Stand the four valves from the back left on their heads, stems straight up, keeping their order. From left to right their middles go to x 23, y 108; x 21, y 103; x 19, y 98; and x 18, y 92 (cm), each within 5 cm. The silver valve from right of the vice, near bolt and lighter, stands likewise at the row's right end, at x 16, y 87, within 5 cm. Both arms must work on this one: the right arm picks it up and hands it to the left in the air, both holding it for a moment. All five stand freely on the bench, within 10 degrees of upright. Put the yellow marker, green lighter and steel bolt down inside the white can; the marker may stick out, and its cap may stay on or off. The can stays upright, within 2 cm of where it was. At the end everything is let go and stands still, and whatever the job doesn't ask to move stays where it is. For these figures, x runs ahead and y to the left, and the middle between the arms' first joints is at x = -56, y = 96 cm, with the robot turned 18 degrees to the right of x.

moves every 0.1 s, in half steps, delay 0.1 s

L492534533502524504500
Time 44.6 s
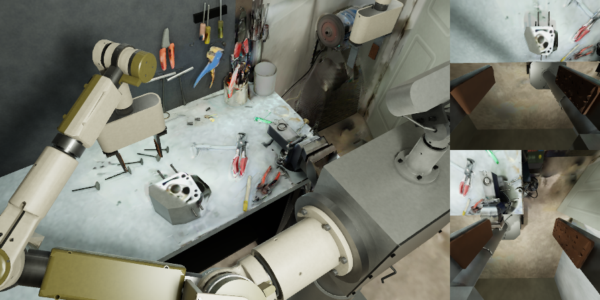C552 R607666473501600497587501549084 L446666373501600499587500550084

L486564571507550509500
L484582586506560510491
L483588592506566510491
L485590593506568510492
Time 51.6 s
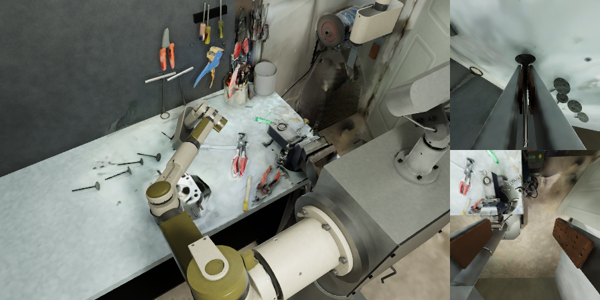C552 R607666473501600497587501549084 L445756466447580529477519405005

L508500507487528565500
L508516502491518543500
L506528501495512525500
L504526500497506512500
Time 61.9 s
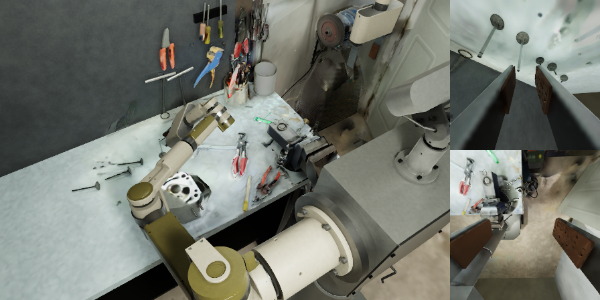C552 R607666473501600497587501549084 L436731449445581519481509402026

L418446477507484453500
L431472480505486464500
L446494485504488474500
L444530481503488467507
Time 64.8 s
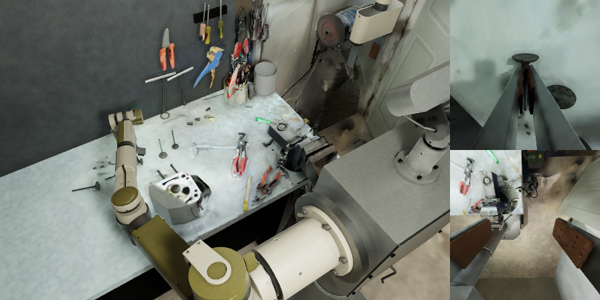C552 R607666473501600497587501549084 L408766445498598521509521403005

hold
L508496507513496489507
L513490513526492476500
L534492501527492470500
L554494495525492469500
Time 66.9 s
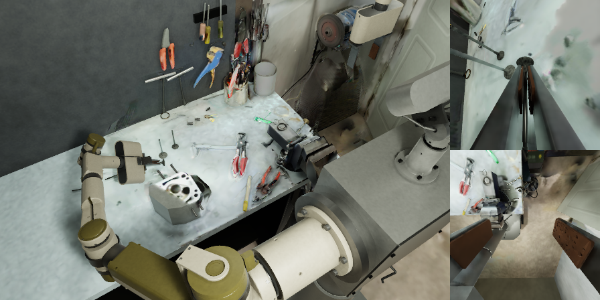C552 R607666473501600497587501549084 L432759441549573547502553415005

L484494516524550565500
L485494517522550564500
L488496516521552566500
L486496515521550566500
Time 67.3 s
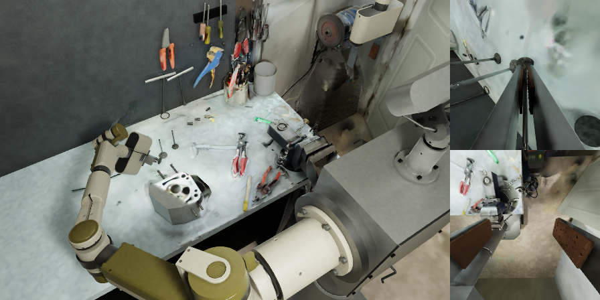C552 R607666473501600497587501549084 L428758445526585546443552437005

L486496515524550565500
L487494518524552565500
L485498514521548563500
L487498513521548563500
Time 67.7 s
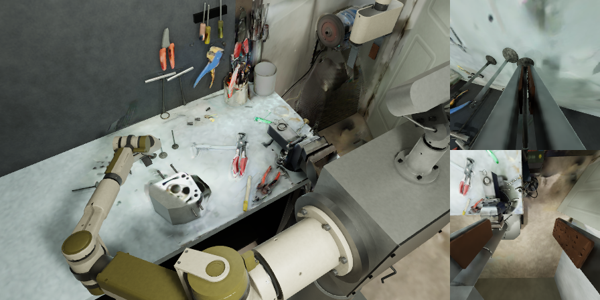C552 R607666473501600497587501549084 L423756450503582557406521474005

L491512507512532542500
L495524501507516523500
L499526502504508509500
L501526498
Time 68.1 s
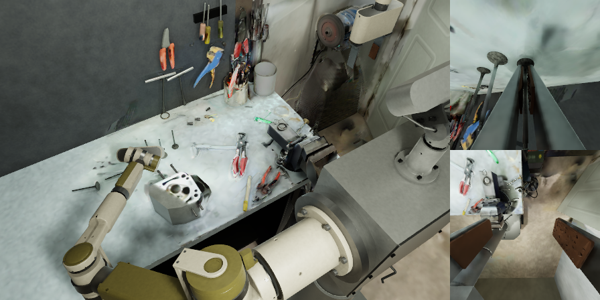C552 R607666473501600497587501549084 L422759451495577563400500492005

L500514500
L500504500
hold
hold
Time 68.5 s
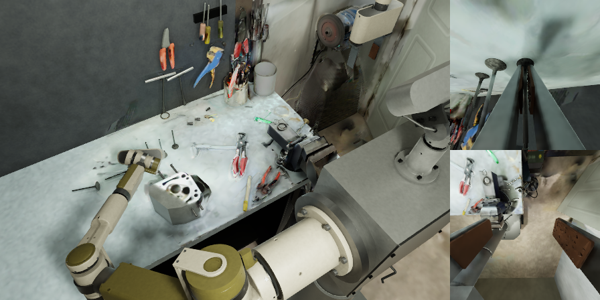C552 R607666473501600497587501549084 L422761451495577563400500492005

L501504503487500499490
L500508504472500497496
L502502508482500499514
L505500508497500501510
hold
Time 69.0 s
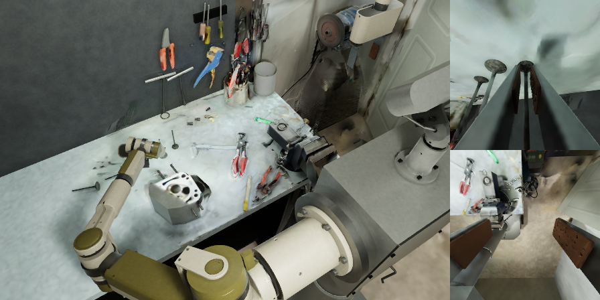C552 R607666473501600497587501549084 L422762452496585553400500492015

hold
hold
hold
L503474472500500500508
L505448445500500500508
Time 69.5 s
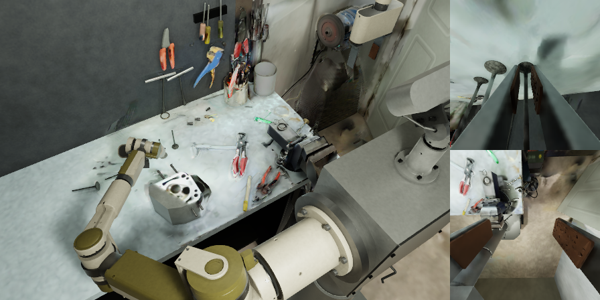C552 R607666473501600497587501549084 L424761449496585553400500492020

L488454449499486495507
L480468463495472488505
L470480473493448477505
L458486477489428468500
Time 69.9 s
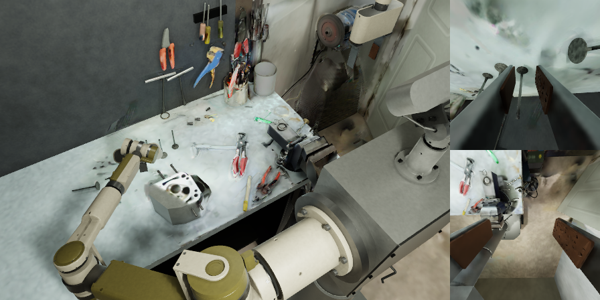C552 R607666473501600497587501549084 L420754440493587548406510468029

L455488478487424467505
L456486481488420465500
L456488481488420465505
L454488480488420465500
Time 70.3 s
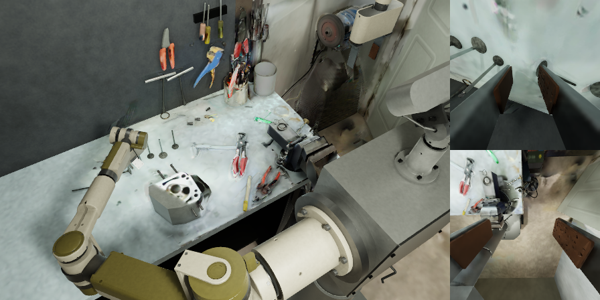C552 R607666473501600497587501549084 L409752434492594533448524418037

L454486480489418463505
L454486480486418464500
L456488481488422465500
L461488484489428468500
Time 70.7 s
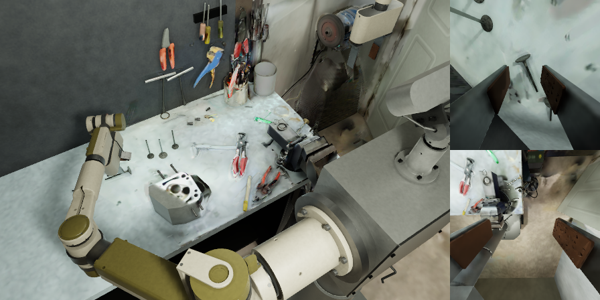C552 R607666473501600497587501549084 L399749429502598522514521403042

L475510492493456480500
L493528508498480492500
L499524506499492497500
L501520503
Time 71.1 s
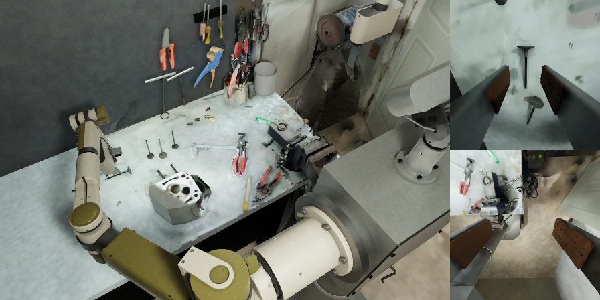C552 R607666473501600497587501549084 L396752429507598520537516409042

L502510501
hold
hold
hold
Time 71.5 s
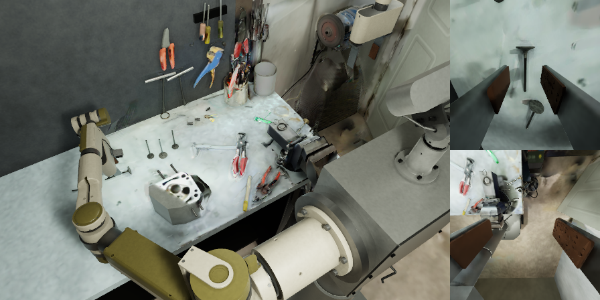C552 R607666473501600497587501549084 L396753429507598520537516408042

L502514504500500500491
L505528508500502500491
L508532507498502499483
L508534507498500499485
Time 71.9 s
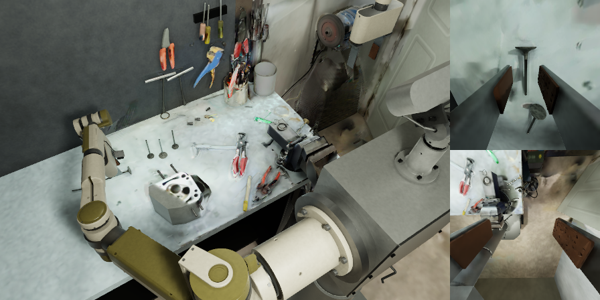C552 R607666473501600497587501549084 L397758430507598519536515408024

L505536508500500500491
L507536509500502500494
L506526506
L505516503
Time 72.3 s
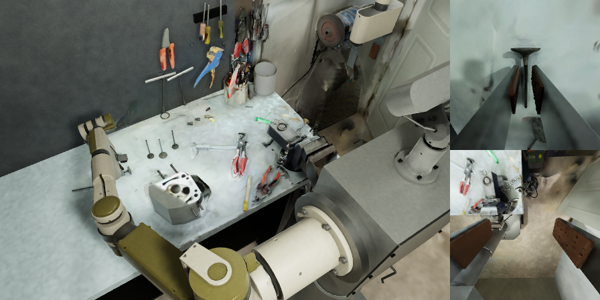C552 R607666473501600497587501549084 L398764432507598519536515408015

L502506501500500500485
L500502500500500500485
hold
hold
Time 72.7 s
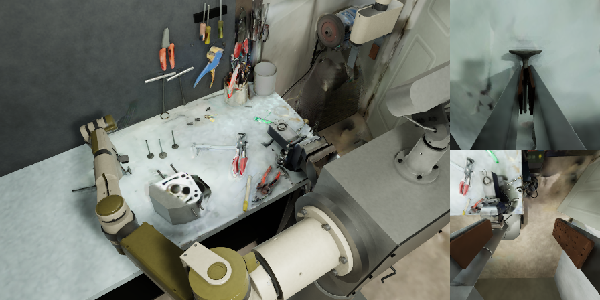C552 R607666473501600497587501549084 L398765432507598519536515408005

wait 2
L524498491507494483507
L548494482514488469500
L551492477516484461500
L552492479519484456500
L545496482523484453500
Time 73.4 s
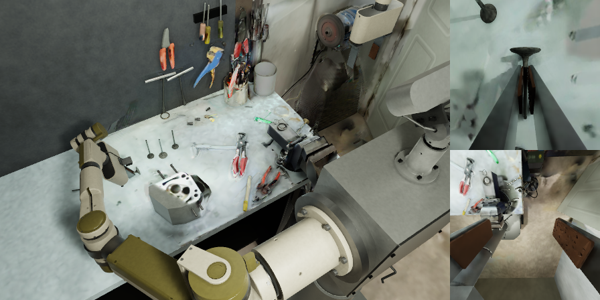C552 R607666473501600497587501549084 L410764429533588534549515414005

L542498488520482454500
L535498488518482453500
L527498486521482452500
L516502481517480459500
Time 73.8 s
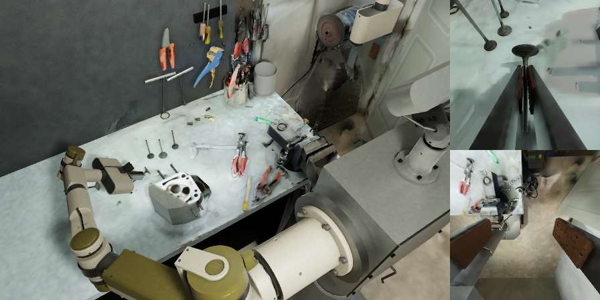C552 R607666473501600497587501549084 L419762427555564553564508423005

L510504478514482464500
L505484487515506502500
L497466494514528539500
L499468506515538549500
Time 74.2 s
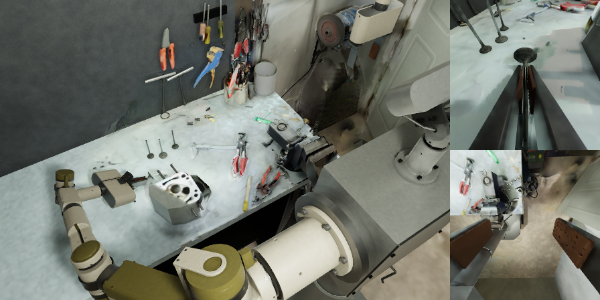C552 R607666473501600497587501549084 L421760423559558556560515422005

L488484516518538552500
L490490524520544561500
L488492528521548566500
L488494528521548566500
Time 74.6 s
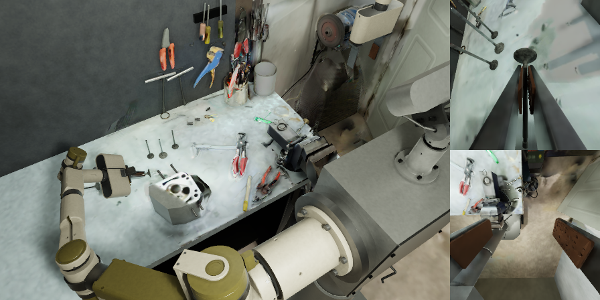C552 R607666473501600497587501549084 L419759428545575549516547413005

L486494527520548565500
L489494526520548565500
L488494528521548566500
L489494526521548566500
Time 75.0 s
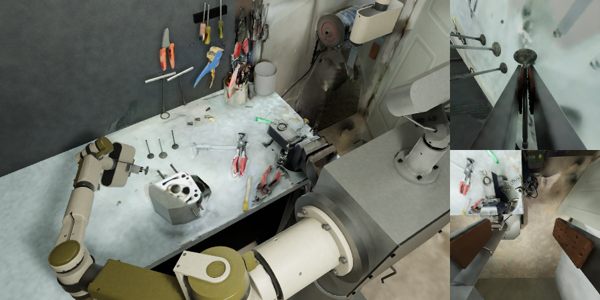C552 R607666473501600497587501549084 L415757435521584550458554427005

L489496526520548565500
L492496525520548565500
L489496526521548566500
L488496525520546565500
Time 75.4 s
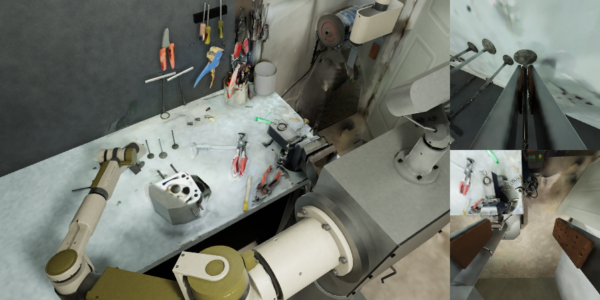C552 R607666473501600497587501549084 L412755442498580561414529459005

L489498523519544562500
L494512515512530542500
L498528503506514522500
L497528501501506510500
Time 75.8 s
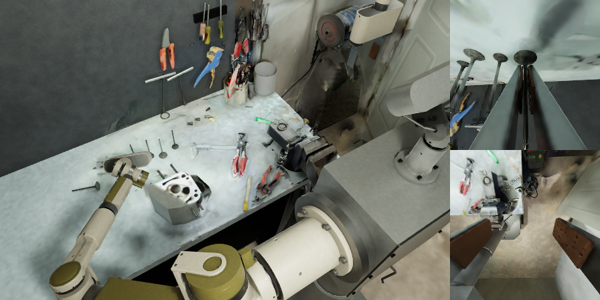C552 R607666473501600497587501549084 L410757445488570570402500482005

L501526498
L502512501
hold
hold
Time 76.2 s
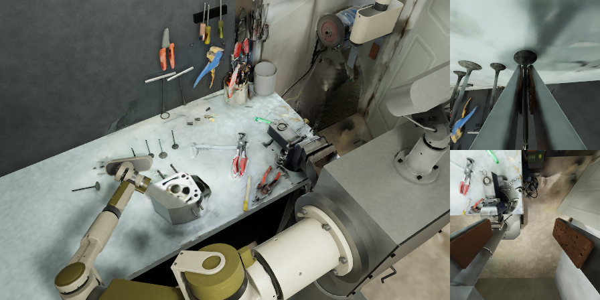C552 R607666473501600497587501549084 L410760445488571570401500483005

hold
R485544514501518498495 L500502500500500500490
R470588527500538496495 L500504500
R466612531499544495492 L500504500500500500514
R462622533500546496493 L500502500500500500510
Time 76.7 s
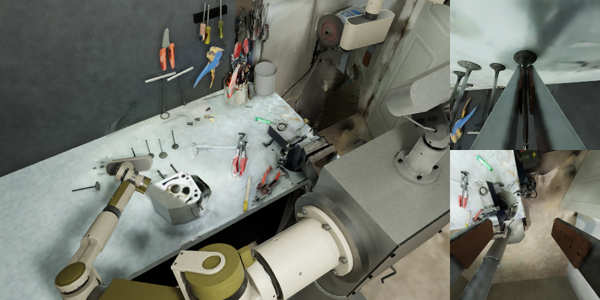C552 R602681478502600498596499527076 L410760445488571570401500483013

R462626533500548496492 L505476473500500500509
R462624533499548495494 L508450447501500498507
R460624532499548495492 L519450456497490489506
R460626532499548495493 L532458470492480482500
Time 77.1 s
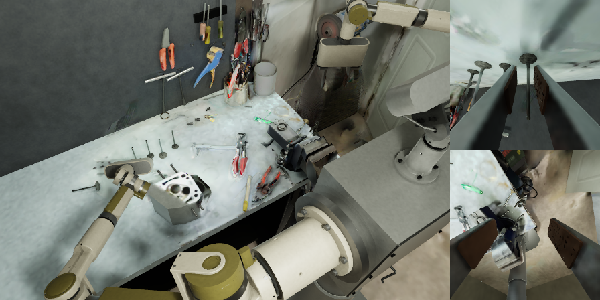C552 R593707487504600497599495488066 L412754437488572568402503479025

R461626530499548495491 L563462491488468465500
R461624530500548496493 L586464504483454450500
R461624530500546496492 L600458512481448445500
R461626530499548495493 L605454515481444442500
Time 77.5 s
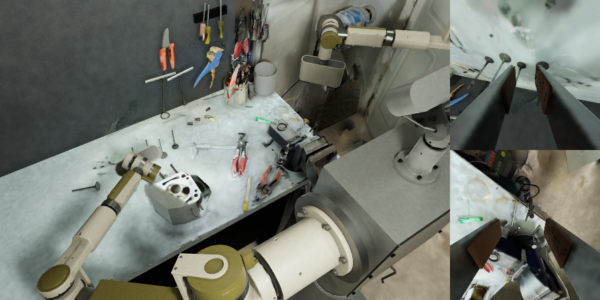C552 R584734495506600496587493452054 L429747436494583555421530446026

R473604519498532496500 L605456515481444442500
R485580505499516497500 L605456515481446442500
R497550501499508497500 L605458511479446441505
R500526496 L604456513478446443505
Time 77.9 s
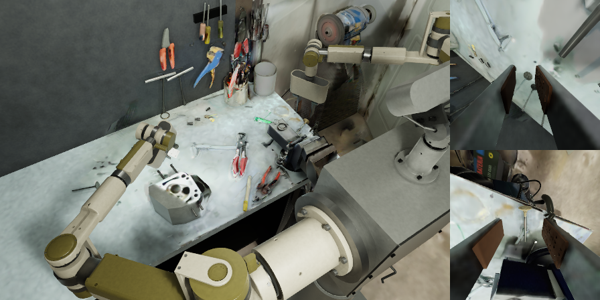C552 R581752498508600494578490438052 L452738438513590542471544415029

R501510498 L604458513479444441500
L604458513481444442500
L603458510479444441500
L603460510479444441500
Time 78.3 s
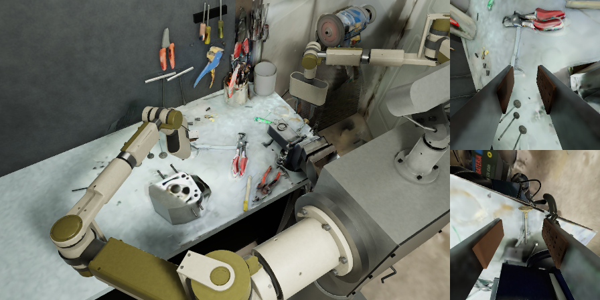C552 R581752498508600494578490438052 L475729440536585538530528409030

L594464509480450447500
L588466508483454450500
L561492510489472471500
L536520514495490488500
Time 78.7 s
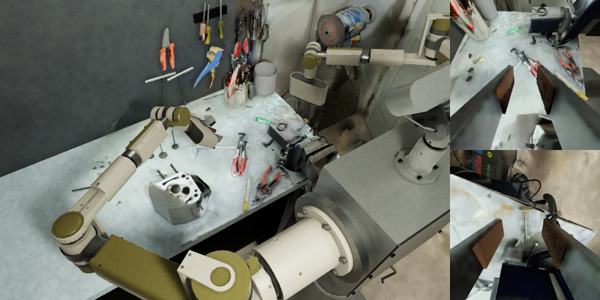C552 R581752498508600494578490438052 L493722443550575543563502423030

L522520513499496495500
L512514507
L505508503
hold
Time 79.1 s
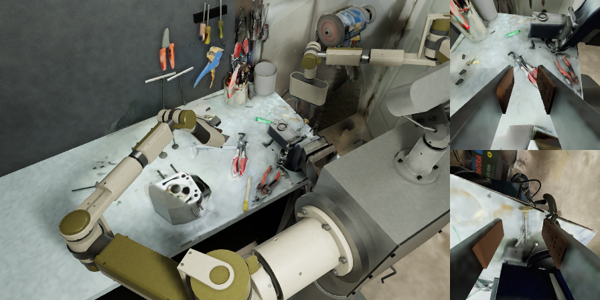C552 R581752498508600494578490438052 L496725445551574543565500424030

hold
hold
R492514493486520496490
R486526485472540493490
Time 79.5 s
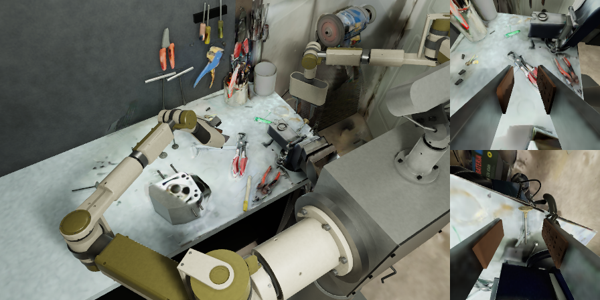C552 R580753497508599489573487433046 L496725445551574543565500424030

R482530483475536495487
R486532485481526496489
R496542486489514498487
R500550484498502499490
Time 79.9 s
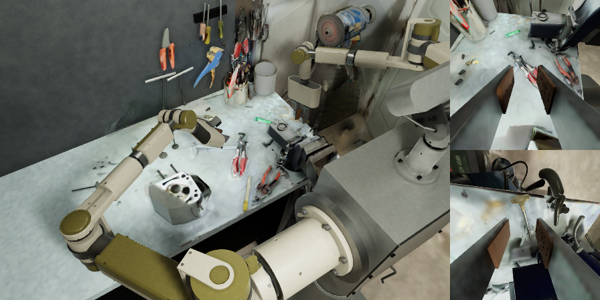C552 R578761494507596474558474423028 L496725445551574544565500424030

R504536489
R502520492
R502508497500500500474
R501502498500500500475
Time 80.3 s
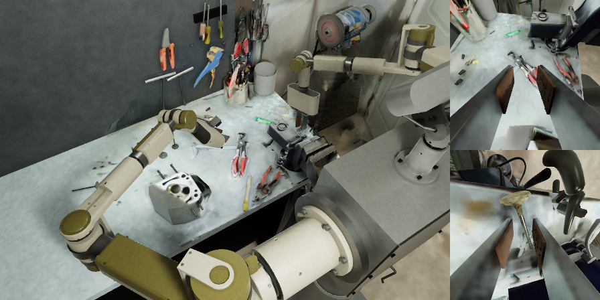C552 R578766492508596473558474423005 L496725445551574544565500424030

R500500500500500500495
hold
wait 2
R497466498500500500504
R495428497
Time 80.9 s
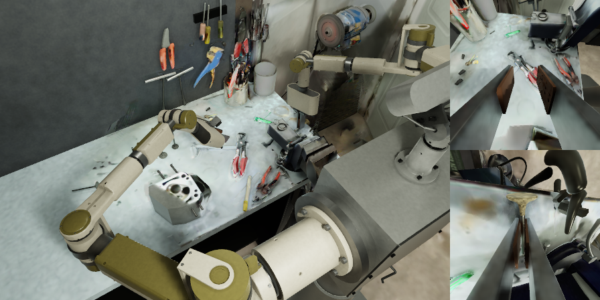C552 R578764490508596473559473424005 L496725445551574544565500424030

R471412490502500504500
R451410480503500506500
R435414469504498509500
R421418460504498509500
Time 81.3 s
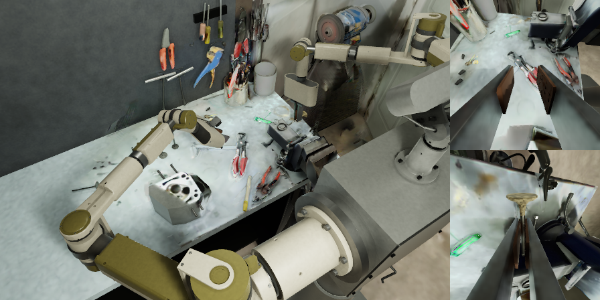C552 R570746488505597475559477423005 L496725445551574544565500424030

R413430458504500509500
R500500500500500500500
R500500500500500500500
R494498494
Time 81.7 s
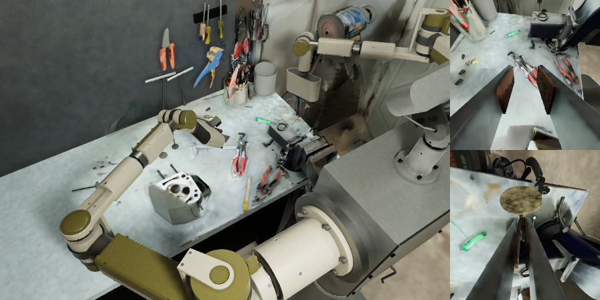C552 R572744488506597476558477422005 L496725445551574544565500424030

hold
hold
hold
R499462509498500508500
R499426518496500514500
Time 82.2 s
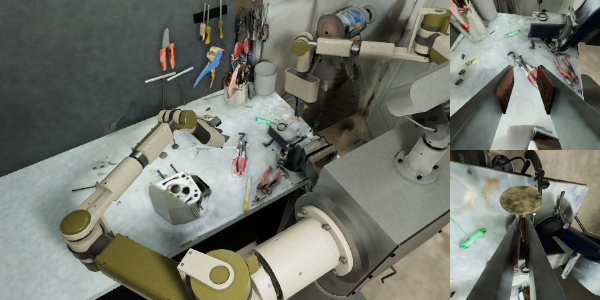C552 R570741488504597474558477422005 L496725445551574544565500424030

R478434510496500519500
R456454495494500522500
R423470473493500528500
R396482460491500534500
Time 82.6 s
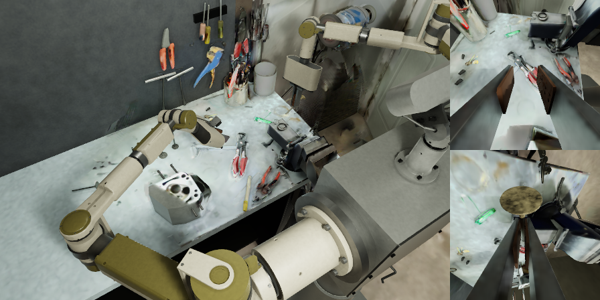C552 R561730487487595471561485422005 L496725445551574544565500424030

R387494447491498532500
R385500439493498528500
R386510430493498524500
R389518425494498518500
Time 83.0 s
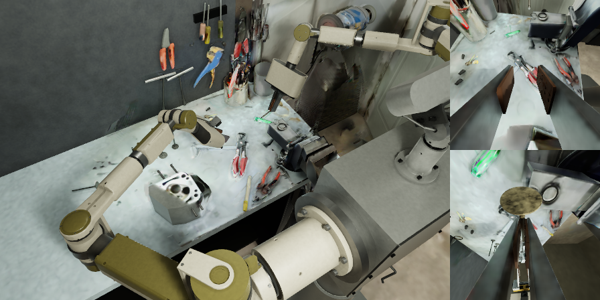C552 R536729476466588466564495423005 L496725445551574544565500424030

R390524419495498516500
R393526418496500514500
R407526425497500510500
R417524432497498510500
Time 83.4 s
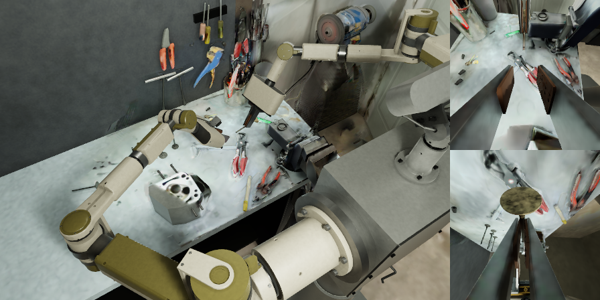C552 R513734459457583463564499423005 L496725445551574544565500424030

R455512462
R491504488
hold
hold
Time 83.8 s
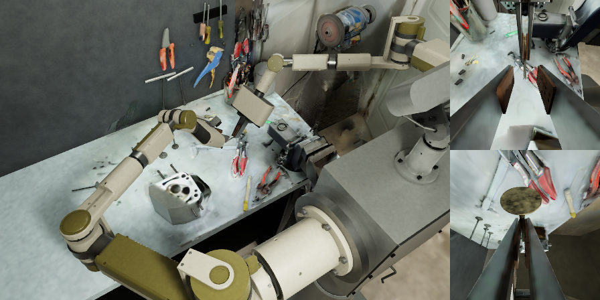C552 R507737453455581462565500424005 L496725445551574544565500424030

hold
L513524510499502502490
L523550520499502502490
L526546520500502500494
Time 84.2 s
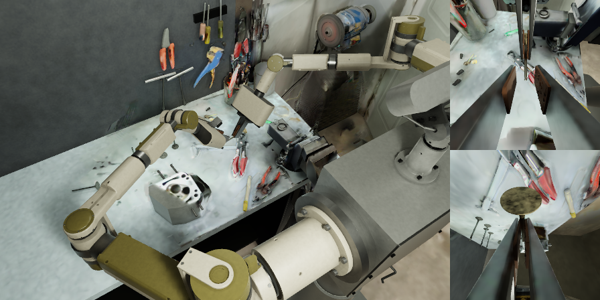C552 R507737453455581462565500424005 L498730447551575543564500424022

L523536516
L516522512
L510512506
L504506505500500500481
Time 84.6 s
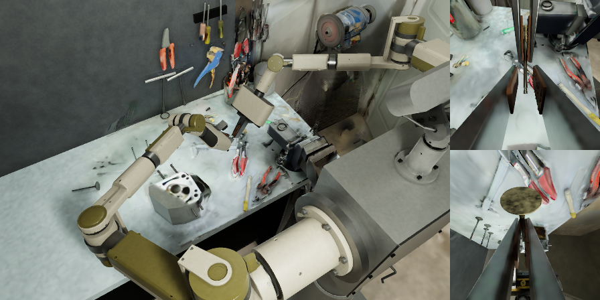C552 R507737453455581462565500424005 L501736450551575543564500423019

L502502501500500500481
hold
hold
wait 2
R500500500500500500514
